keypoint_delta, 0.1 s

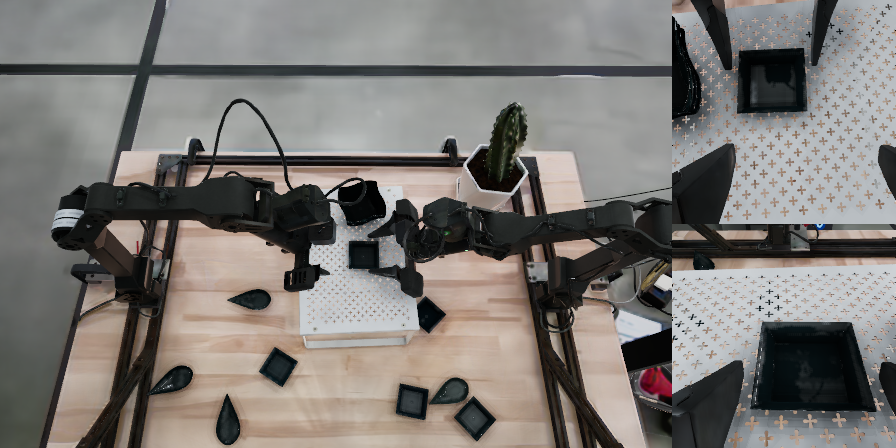R 77 862 344, -88 47 1, 1 0 100, 72. L -21 801 320, 54 84 1, -3 3 -100, 72. Camera 1040, 0 90 43, 100 0 0

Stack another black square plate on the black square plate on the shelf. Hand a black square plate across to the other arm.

R504494500499499495499499504 L489507492499500504500500495
